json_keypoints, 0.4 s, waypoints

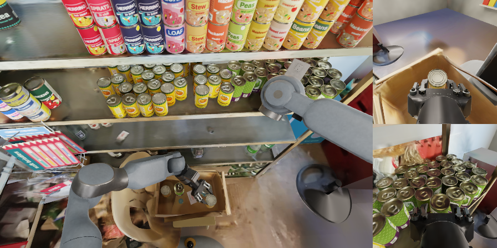R 629 -372 650, 59 -47 -66, -63 -78 -1, 62. L 327 -116 189, -43 -56 -71, -79 62 -1, 50. Camera 179 15 1193, 51 -3 -86, -6 -100 0
{"right": {"points": [558.4, -315.1, 729.0, 654.7, -339.6, 650.3, 602.9, -403.5, 649.7]}, "left": {"points": [379.4, -49.0, 273.7, 299.8, -94.2, 188.5, 355.1, -137.7, 188.9]}}

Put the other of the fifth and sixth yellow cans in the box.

{"right": {"points": [560.5, -316.8, 728.7, 657.2, -341.3, 650.0, 604.5, -405.9, 649.5]}, "left": {"points": [379.6, -47.2, 191.4, 304.9, -95.6, 105.7, 351.6, -131.8, 105.7]}}
